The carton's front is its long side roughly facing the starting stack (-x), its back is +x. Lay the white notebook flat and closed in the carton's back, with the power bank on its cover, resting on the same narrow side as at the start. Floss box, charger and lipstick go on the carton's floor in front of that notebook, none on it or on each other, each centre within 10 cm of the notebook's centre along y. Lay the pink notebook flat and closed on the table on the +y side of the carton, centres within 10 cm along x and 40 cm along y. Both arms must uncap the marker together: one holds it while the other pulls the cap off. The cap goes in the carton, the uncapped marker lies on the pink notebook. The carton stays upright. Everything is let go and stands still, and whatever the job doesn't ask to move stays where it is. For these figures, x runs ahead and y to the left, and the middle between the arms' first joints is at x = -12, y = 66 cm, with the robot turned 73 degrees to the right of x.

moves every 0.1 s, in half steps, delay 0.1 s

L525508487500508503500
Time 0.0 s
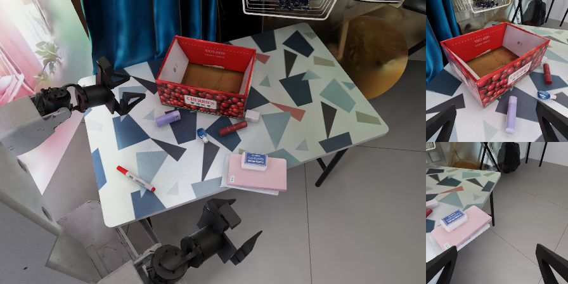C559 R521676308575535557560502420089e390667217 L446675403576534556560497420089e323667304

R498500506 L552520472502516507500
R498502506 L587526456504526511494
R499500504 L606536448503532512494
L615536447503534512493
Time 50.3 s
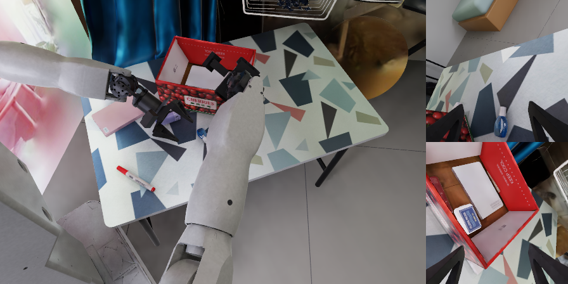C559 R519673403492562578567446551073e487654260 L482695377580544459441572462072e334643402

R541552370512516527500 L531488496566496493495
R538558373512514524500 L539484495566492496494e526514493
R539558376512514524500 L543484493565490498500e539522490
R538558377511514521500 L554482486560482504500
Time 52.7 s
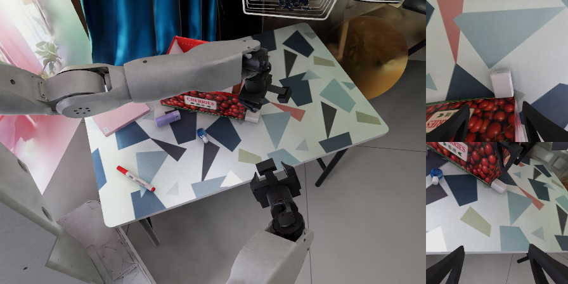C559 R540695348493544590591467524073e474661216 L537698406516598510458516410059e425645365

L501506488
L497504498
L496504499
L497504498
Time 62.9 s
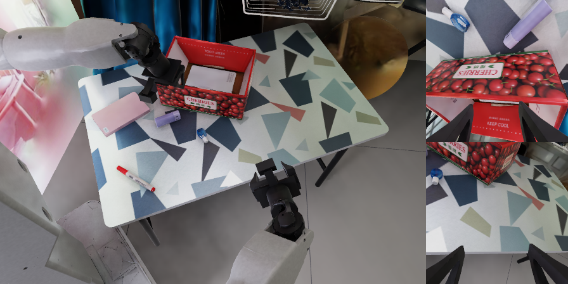C559 R540695348493544590591467524073e474661216 L471683409534592518418519554050e346647401

L443558466521566512500
L447564471521566512500
L455558483518552509500
L462552493514540508500e473452535
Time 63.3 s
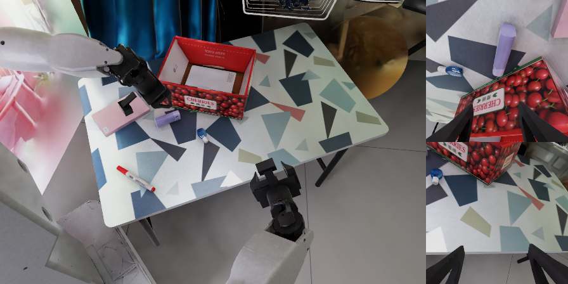C559 R540695348493544590591467524073e474661216 L462695402535592516450504587050e336640405

L478528498508520503500e489462530
L493502512504506501500
L507482523
L506490512
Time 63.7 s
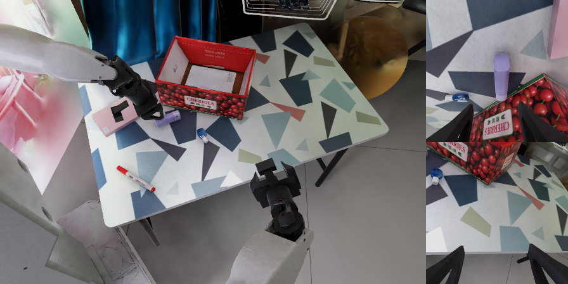C559 R540695348493544590591467524073e474661216 L460699400535592514458502591051e333636408

L499498504
hold
hold
hold
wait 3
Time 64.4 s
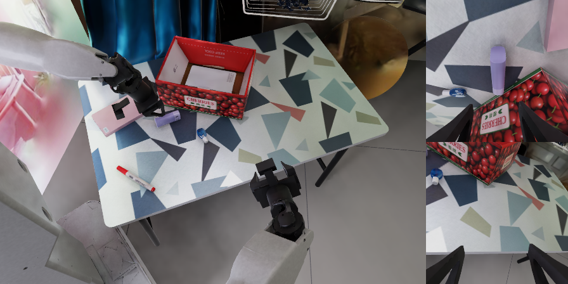C559 R540695348493544590591467524073e474661216 L460698401535592515458501591051e334636408

L506522502
L511544506500500503500
L515558507
L519562495e532504505
L520548498e530494513
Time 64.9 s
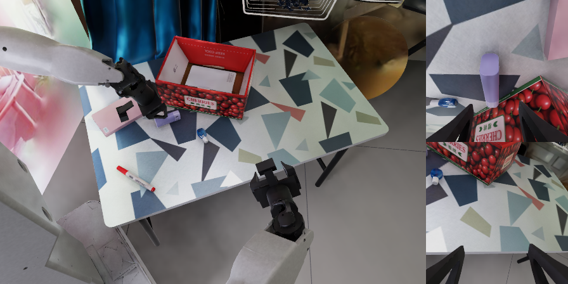C559 R540695348493544590591467524073e474661216 L461709402534593516458500591051e336638408

L521532509
L522514517
L515514507
L509512495e514494508
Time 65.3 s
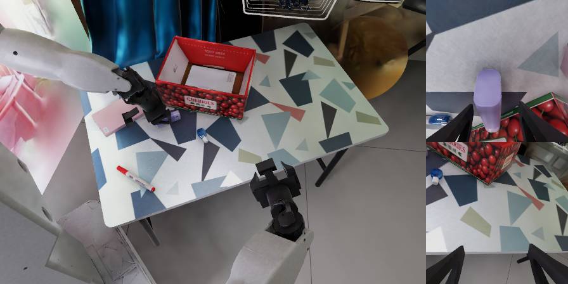C559 R540695348493544590591467524073e474661216 L463714404534593516457499590051e340637409

L506510495e513488513
L508502499497502500460
L505500506500500500460
L505498506500500500472
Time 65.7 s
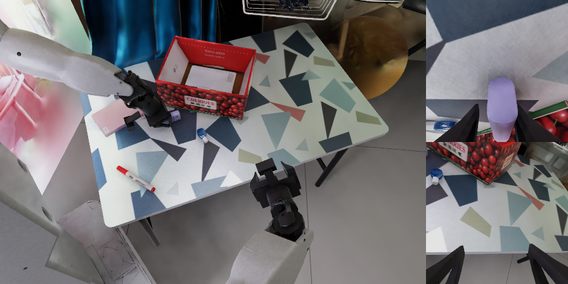C559 R540695348493544590591467524073e474661216 L464716403534593515458500591021e342637410

L503500500500500500490
L501500498500500500490
L501500498500500500490
hold
